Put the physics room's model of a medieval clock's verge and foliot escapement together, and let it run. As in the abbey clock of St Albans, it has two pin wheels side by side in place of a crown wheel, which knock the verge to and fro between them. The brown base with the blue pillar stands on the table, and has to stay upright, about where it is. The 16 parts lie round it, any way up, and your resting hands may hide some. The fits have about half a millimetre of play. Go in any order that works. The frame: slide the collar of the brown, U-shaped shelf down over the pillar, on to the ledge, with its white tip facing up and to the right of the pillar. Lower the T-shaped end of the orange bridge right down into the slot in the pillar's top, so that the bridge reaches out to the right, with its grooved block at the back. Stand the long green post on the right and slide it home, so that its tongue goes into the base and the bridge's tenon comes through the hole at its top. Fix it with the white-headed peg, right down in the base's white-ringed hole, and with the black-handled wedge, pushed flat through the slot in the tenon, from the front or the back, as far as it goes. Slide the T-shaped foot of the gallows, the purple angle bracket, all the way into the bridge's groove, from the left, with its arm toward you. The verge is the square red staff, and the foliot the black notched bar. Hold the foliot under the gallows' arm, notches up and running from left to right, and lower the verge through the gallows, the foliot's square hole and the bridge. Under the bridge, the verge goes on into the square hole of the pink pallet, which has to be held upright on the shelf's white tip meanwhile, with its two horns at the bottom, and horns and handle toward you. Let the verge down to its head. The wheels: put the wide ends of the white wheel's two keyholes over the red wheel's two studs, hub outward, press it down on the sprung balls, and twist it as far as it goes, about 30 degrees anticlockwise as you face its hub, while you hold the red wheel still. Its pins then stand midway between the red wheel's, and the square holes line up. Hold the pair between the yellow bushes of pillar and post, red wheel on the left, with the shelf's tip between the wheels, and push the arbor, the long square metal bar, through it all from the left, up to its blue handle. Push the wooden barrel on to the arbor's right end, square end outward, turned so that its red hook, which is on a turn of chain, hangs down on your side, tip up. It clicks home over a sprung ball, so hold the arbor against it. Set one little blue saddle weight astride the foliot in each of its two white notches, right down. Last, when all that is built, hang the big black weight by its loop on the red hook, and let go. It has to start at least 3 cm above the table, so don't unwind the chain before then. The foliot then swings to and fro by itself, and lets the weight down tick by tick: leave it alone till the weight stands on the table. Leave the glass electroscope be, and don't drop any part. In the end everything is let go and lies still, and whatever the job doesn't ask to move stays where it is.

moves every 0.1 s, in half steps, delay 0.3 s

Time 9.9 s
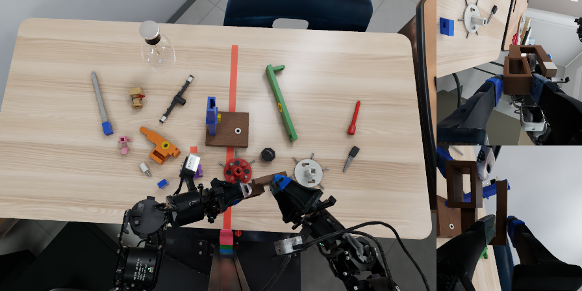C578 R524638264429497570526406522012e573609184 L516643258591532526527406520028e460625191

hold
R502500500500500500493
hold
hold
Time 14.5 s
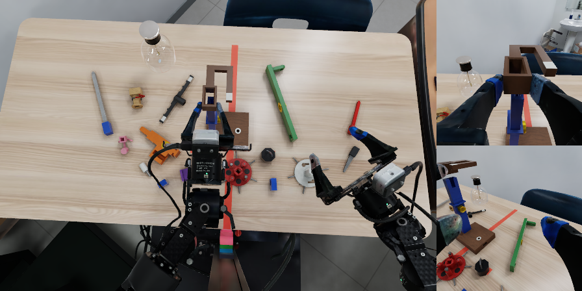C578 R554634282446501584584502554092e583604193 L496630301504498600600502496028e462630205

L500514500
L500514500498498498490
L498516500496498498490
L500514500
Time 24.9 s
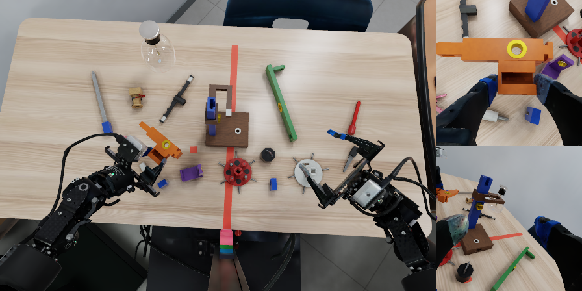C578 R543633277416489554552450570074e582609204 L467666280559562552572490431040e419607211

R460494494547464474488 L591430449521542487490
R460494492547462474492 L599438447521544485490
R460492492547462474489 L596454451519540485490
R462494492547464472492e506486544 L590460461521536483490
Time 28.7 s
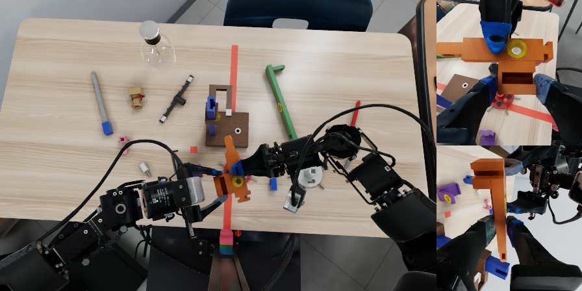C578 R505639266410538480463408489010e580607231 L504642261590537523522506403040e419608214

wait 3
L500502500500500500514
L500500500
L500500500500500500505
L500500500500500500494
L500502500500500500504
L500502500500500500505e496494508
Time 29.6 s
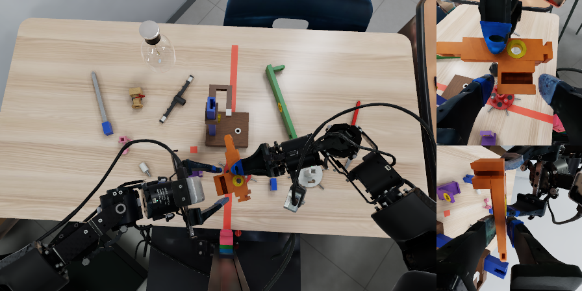C578 R505639266410538480463408488010e580607231 L504642261590536523522506403050e419608214

Le496494508
hold
hold
hold
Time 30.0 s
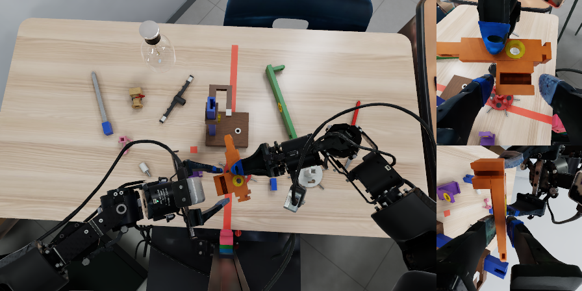C578 R505639266410538480463408488010e580607231 L505642261590536523522506403052e419608214

L488496499
L478490495
L455484488
L441478481
R501490510500516502491 L421484488502488498508
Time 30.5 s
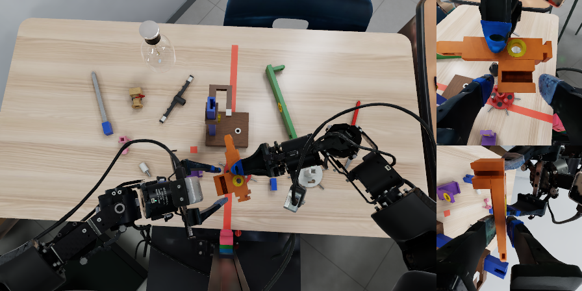C578 R505639266410538480463408488010e580607231 L503642261590536523522506403051e418605215

R501480520502530506491 L411492493504478492508
R504466530505546512491 L390502506503464484518
R504460536507556514491 L375506523505454478514
R506460538507560514491 L381510552505454480517
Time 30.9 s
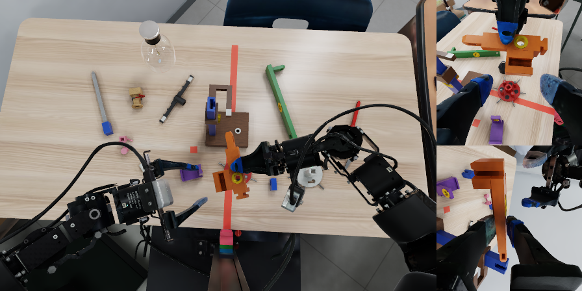C578 R505637269408537491464407491010e581607228 L490634261590527533532509406059e411591214

R506462536507562514491 L398508577505458480510
R504464538507564516491 L417500594509462480512
R504468534507562516491 L431492600511466479508
R502472536507562518491 L448490583509474484508
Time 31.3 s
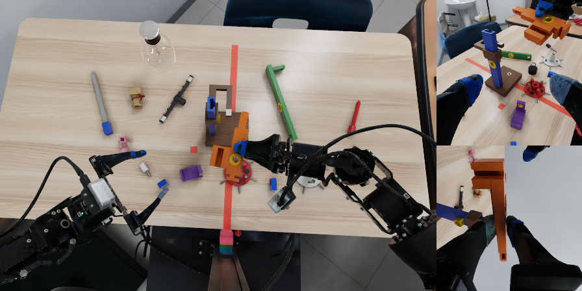C578 R506629279410528534470405499010e585606220 L467635272579512561561505421081e410585215

R498474536509560518491 L463490564509480487500
R496480536509562518491 L484494533506490494500
R498486536509562518491 L495496514502496496500
R494498534507562520491
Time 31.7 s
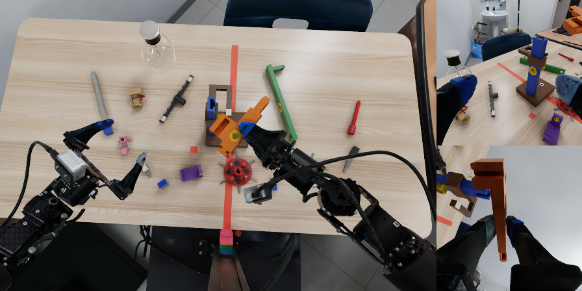C578 R508624289433517573480402505010e581611213 L455634287567500574574502433092e412593212

R498506536505562520491
R496514536505558518491
R496510536507554516491
R493516526505540512491e434518533
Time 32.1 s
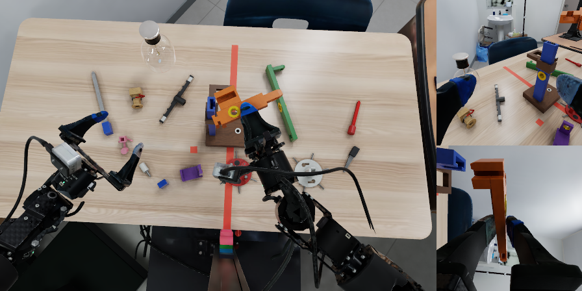C578 R510622298473505596493400503010e566622212 L454633289566498575575502434092e412595213

R493518518505526510491e464506538
R493526510502510504491
R492532504
R498522500
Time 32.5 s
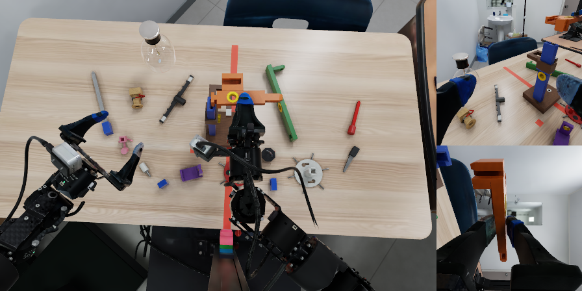C578 R511625302501501600502400501010e552628214 L455633289566498575575502434092e412596213

R498508500e509496514
Re509496514
R498496500
R500496502
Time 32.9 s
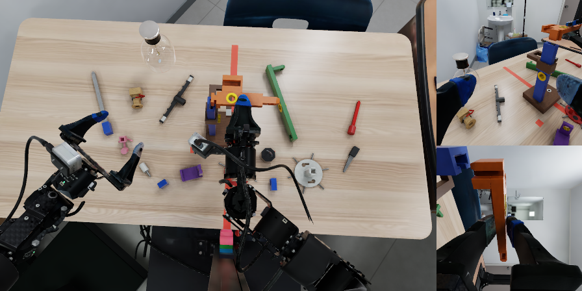C578 R510630303504502600503400502010e551628217 L455633289566498575575502434092e412596213

hold
hold
hold
hold
hold
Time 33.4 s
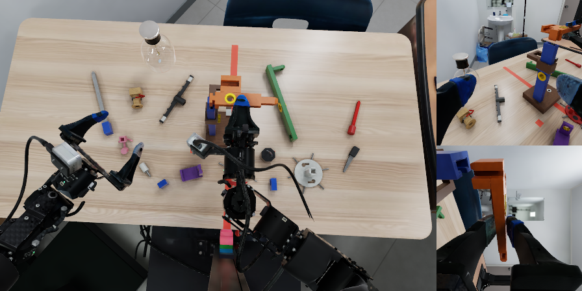C578 R510629303504501600503400501010e551628218 L455633289566498575575502434092e412596213

R500506500504500500491
R502510500506500500491
R500516498
R500514498e513494521
R498516498e515492523
R498512502500498498491
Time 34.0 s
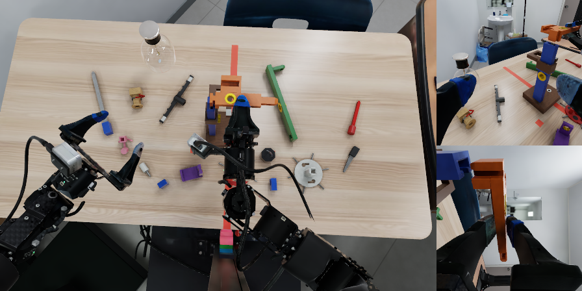C578 R510630303504498600504400498010e552628218 L455633289566498575575502434092e412596213

R500512502
R500514500
R500516500
R500518500e505496516
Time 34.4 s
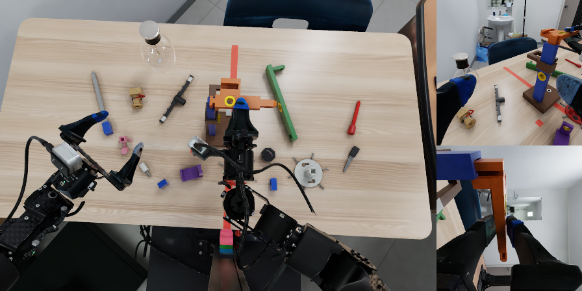C578 R510633303504498600504400498010e553627221 L455633289566498575575502434092e412596213

R502514500e507494518
R498512502
R500514500
R500516500
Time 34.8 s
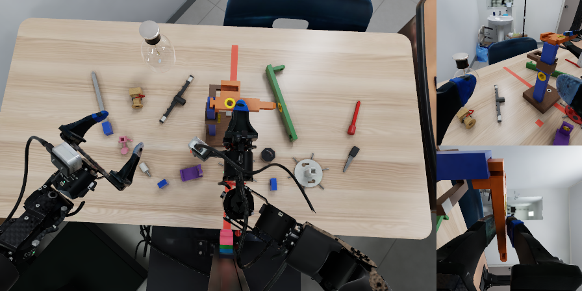C578 R510635303504498600504400498010e553627222 L455633289566498575575502434092e412596213

R502512500
R502508500
R502506500e502498508
R502506500e502498508
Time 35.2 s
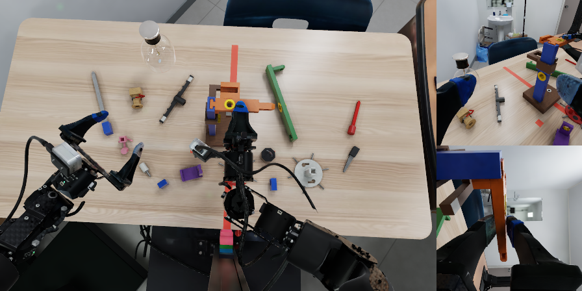C578 R510637303503498600503400498010e554626223 L455633289566498575575502434092e412596213

hold
hold
hold
hold
